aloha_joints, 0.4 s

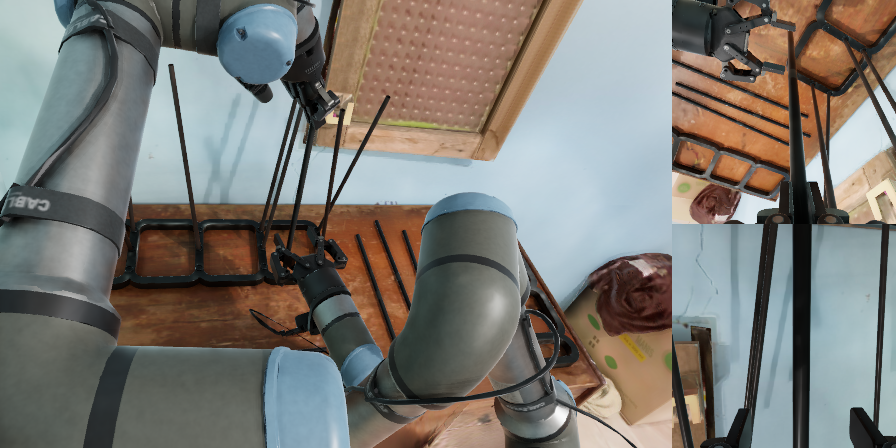R joints -25 -128 -130 80 39 178, 523 10 234, 97 26 0, -26 97 -1, 66. L joints -96 -93 -72 -89 66 232, 533 12 498, 21 -40 -89, 88 48 -1, 12. Camera -110 198 920, 67 -28 -69, -20 -96 20
[-1.679, -1.615, -1.264, -1.551, 1.160, 4.043, 0.13, -0.436, -2.242, -2.266, 1.403, 0.684, 3.105, 0.76]

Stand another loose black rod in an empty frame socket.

[-1.531, -1.863, -0.938, -1.729, 1.119, 4.284, 0.00, -0.436, -2.242, -2.266, 1.403, 0.684, 3.105, 0.75]
